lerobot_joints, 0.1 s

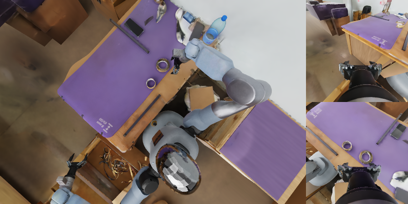R joints -58 -58 -4 108 90 -14 -48, 349 -439 790, 22 19 -96, 64 -76 0, 103. L joints 119 -3 -80 -73 -50 9 66, 449 527 671, 45 -51 -73, -74 -68 2, 103. Camera 229 -94 1739, 5 -6 -100, -75 -66 0
{"right_j1.pos": -58.4, "right_j2.pos": -58.0, "right_j3.pos": -4.1, "right_j4.pos": 108.2, "right_j5.pos": 90.2, "right_j6.pos": -13.6, "right_j7.pos": -47.8, "right_grip.pos": 100, "left_j1.pos": 119.5, "left_j2.pos": -2.9, "left_j3.pos": -79.6, "left_j4.pos": -73.1, "left_j5.pos": -49.8, "left_j6.pos": 8.8, "left_j7.pos": 65.9, "left_grip.pos": 100}

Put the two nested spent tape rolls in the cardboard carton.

{"right_j1.pos": -58.4, "right_j2.pos": -58.0, "right_j3.pos": -4.1, "right_j4.pos": 108.2, "right_j5.pos": 90.2, "right_j6.pos": -13.6, "right_j7.pos": -47.8, "right_grip.pos": 100, "left_j1.pos": 118.0, "left_j2.pos": 8.9, "left_j3.pos": -80.5, "left_j4.pos": -82.0, "left_j5.pos": -52.6, "left_j6.pos": 17.2, "left_j7.pos": 65.2, "left_grip.pos": 100}
